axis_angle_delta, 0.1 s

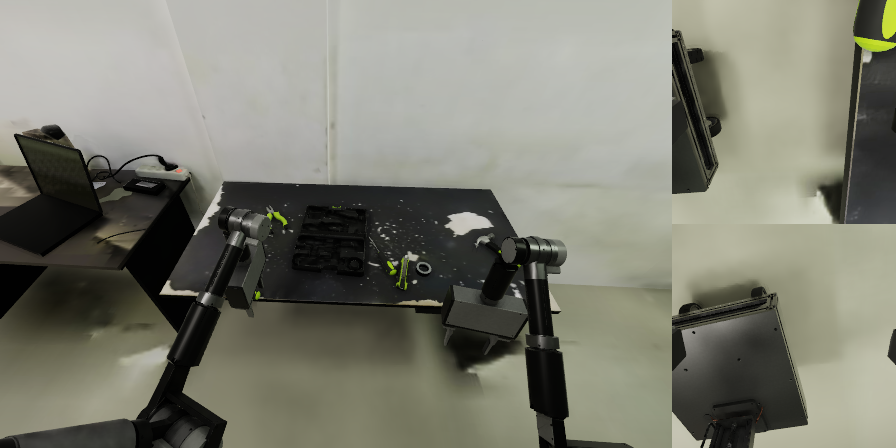R 451 -319 85, -16 4 -99, -23 -97 0, 82. L 577 211 83, 0 0 -100, 100 -10 0, 82. Base. Camera 143 -1 774, 73 -1 -69, 0 -100 1

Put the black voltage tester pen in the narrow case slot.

right position: 0.0 0.0 0.0
left position: 0.0 0.0 0.0
base: 1.0 0.4 -0.1
